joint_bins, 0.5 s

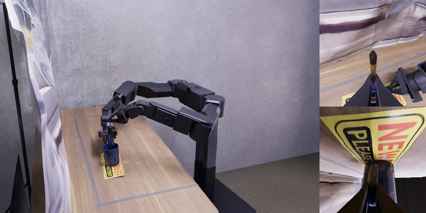R joints -94 5 113 -46 79 -32 -30, 727 96 64, 22 67 -70, -95 32 0, 11. L joints 92 -43 -76 89 88 17 -40, 734 168 255, 80 -44 -41, -48 -88 2, 6. Torso joints 120. Base. Camera 1164 1529 840, -44 -83 -34, -89 46 0

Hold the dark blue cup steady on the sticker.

128 128 128 128 128 128 128 17 110 126 123 132 118 129 136 0 128 128 128 128
